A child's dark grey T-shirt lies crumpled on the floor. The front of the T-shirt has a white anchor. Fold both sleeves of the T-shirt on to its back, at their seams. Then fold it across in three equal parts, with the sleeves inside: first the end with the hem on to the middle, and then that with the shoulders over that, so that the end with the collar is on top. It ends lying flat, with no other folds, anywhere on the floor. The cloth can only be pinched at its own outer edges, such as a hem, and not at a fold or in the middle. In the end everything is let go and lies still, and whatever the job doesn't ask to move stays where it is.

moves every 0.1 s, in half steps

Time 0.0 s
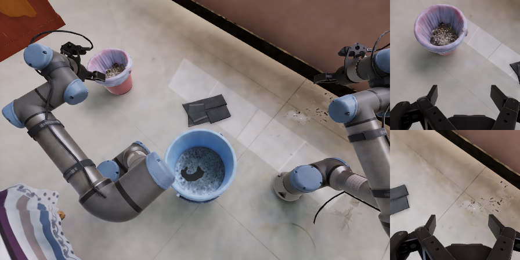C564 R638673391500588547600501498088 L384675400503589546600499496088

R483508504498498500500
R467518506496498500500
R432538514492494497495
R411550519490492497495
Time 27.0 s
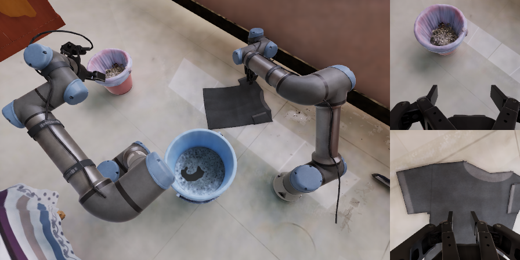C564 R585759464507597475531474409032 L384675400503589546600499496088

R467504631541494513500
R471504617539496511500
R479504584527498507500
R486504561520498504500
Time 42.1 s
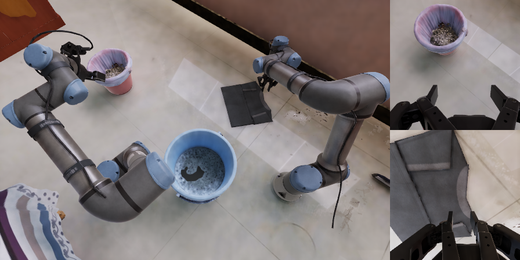C564 R608756442500597474600500500032 L384675400503589546600499496088

R517556512514504500500
R522568515518504498500
R519570512516504498500
R515562506512502500500
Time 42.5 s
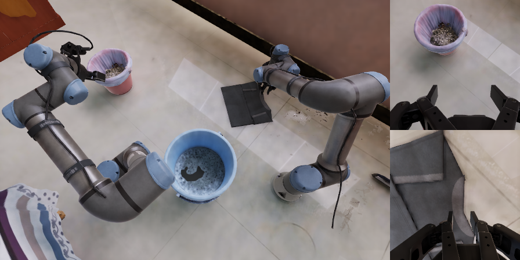C564 R611767445500599484600500497032 L384675400503589546600499496088

R508548499
R504540497
R500526496
R500520498
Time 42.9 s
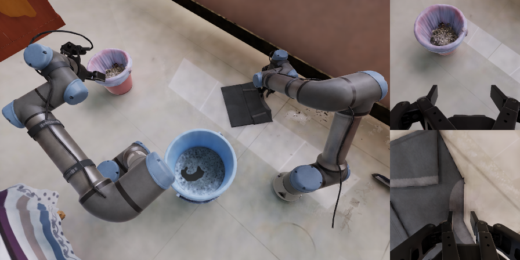C564 R612775445499599486600500497032 L384675400503589546600499496088

R500510498500500500468
R500506500500500500468
R500500498500500500470
R500500500500500500486
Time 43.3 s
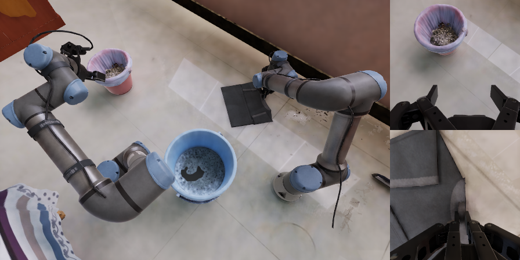C564 R612776444499599486600500497012 L384675400503589546600499496088

R500500500500500500488
R500500500500500500488
R496480500500498500488
R492460499500494500490
R476422497500490500490
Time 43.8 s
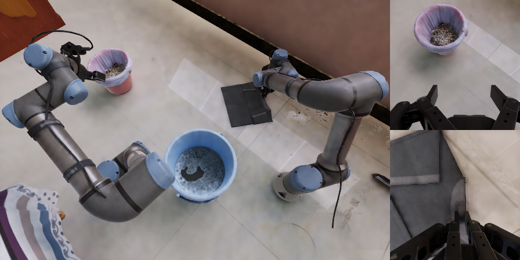C564 R611772444499599485600500498012 L384675400503589546600499496088

R464400496500486500490
R447388491500484498490
R437394490502484498490
R419408488503484490490
